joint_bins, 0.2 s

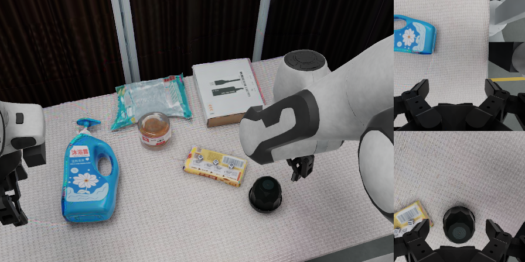R joints -10 -9 8 -158 0 150 13, 391 -274 116, 1 -2 -100, -87 -49 0, 85. L joints 0 -40 0 -153 -1 111 44, 324 247 296, -3 -1 -100, -100 -1 3, 85. Camera -111 45 949, 61 -15 -78, -24 -97 0

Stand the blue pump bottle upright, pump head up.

128 126 125 131 128 123 125 255 128 128 128 128 128 128 128 255
